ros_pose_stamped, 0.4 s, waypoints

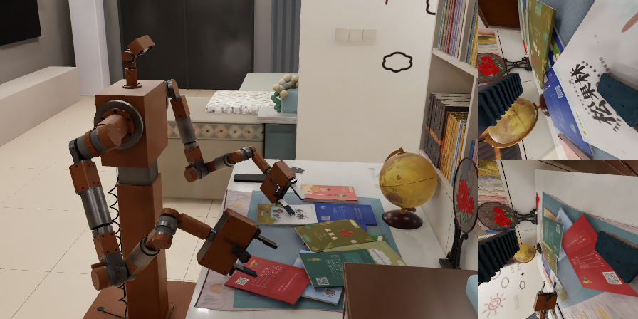R 516 -539 161, 79 29 -54, -51 -18 -84, 88. L 601 36 60, 66 -55 -52, -39 34 -85, 88. Base. Head 0 52. Camera 603 -1718 877, -12 93 -34, 99 12 0
right_pose: {position: {x: 0.5163, y: -0.5387, z: 0.1606}, orientation: {x: -0.719, y: 0.505, z: -0.272, w: 0.392}}
right_gripper: {position: 0.0880}
left_pose: {position: {x: 0.6006, y: 0.0360, z: 0.0604}, orientation: {x: -0.365, y: 0.792, z: -0.441, w: 0.211}}
left_gripper: {position: 0.0877}
base: {forward: 0.0000, left: 0.0000, turn_left: 0.000}
head: {pan: 0.000, tilt: 0.907}

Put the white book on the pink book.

left_pose: {position: {x: 0.5792, y: 0.0423, z: 0.0598}, orientation: {x: -0.367, y: 0.792, z: -0.441, w: 0.210}}
left_gripper: {position: 0.0880}
head: {pan: 0.000, tilt: 0.905}
